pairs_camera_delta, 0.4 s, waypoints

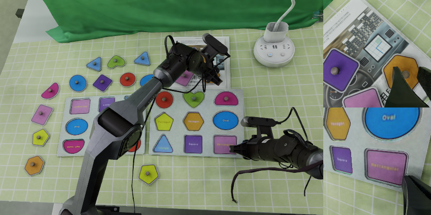R 242 127 810, -27 13 95, 96 7 26, 1. L 162 -119 878, 47 6 88, 62 69 -37, 31. Camera 837, -12 -41 -90

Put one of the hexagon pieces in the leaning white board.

R: position x=+2 y=+3 z=+1 rotation rx=-0.6 ry=+0.8 rz=-0.2 grip=+1 | L: position x=-1 y=-2 z=+1 rotation rx=+0.0 ry=+0.4 rz=-0.5 grip=+1
